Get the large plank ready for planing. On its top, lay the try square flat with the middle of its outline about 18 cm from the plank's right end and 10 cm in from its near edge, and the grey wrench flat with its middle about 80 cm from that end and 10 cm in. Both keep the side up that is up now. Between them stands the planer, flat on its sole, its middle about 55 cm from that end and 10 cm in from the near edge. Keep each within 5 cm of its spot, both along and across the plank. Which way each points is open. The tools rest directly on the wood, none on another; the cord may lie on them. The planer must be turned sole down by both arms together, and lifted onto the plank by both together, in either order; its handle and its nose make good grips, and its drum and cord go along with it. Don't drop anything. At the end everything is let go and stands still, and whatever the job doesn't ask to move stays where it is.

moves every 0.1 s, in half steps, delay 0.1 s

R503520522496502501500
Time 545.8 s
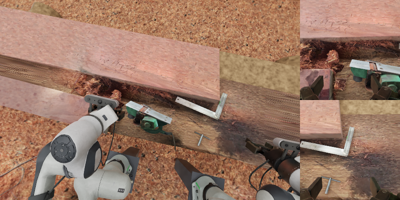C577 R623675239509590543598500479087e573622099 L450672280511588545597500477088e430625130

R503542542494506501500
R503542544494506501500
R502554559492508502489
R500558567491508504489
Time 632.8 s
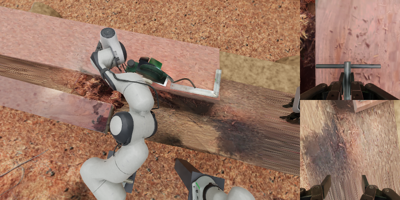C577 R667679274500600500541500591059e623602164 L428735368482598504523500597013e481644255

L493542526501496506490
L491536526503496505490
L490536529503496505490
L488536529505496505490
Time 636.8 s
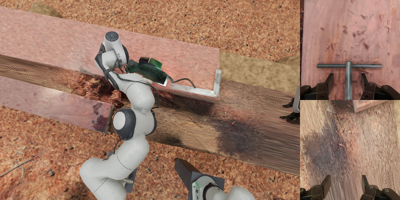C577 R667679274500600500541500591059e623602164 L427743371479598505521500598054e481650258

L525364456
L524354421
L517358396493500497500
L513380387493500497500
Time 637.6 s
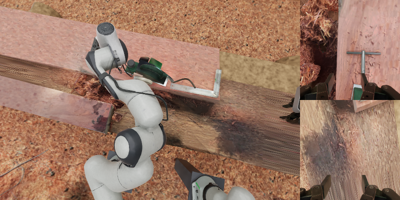C577 R667679274500600500541500591059e623602164 L432709356480598507519497598054e488632241

L495496485492506502500
L494494491495506503500
L497490495495506503500
L499490496497506503500
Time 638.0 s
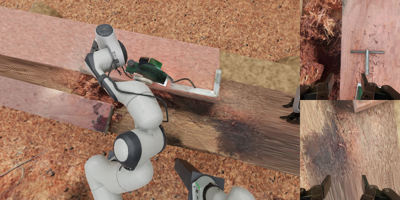C577 R667679274500600500541500591059e623602164 L431710353480598506519498598054e489630239

L502492500
L504492501
L505494503
L505496503
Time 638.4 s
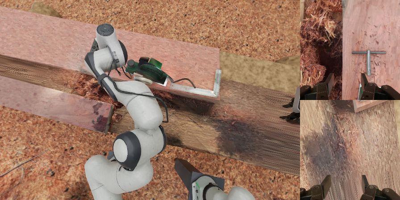C577 R667679274500600500541500591059e623602164 L431709353479598505521500598054e488630239

L503498503
hold
hold
hold
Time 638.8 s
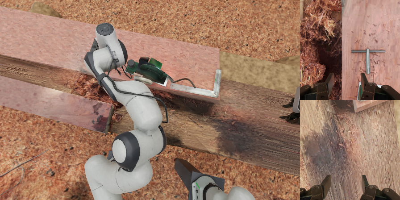C577 R667679274500600500541500591059e623602164 L432708353480598505522500598054e488629238

hold
L496500501
L496500501
L496500501
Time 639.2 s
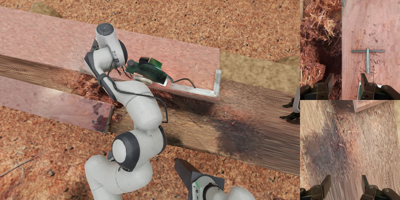C577 R667679274500600500541500591059e623602164 L432709353480598505522500598054e488629238

L496500501
L496500501
L496500501
hold
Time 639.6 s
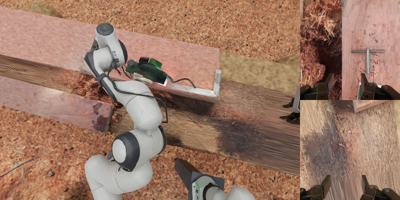C577 R667679274500600500541500591059e623602164 L432709353480598505522500598054e488629238

hold
hold
hold
hold
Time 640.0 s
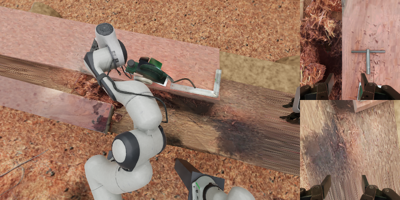C577 R667679274500600500541500591059e623602164 L431709353480598505522500598054e488629239

done
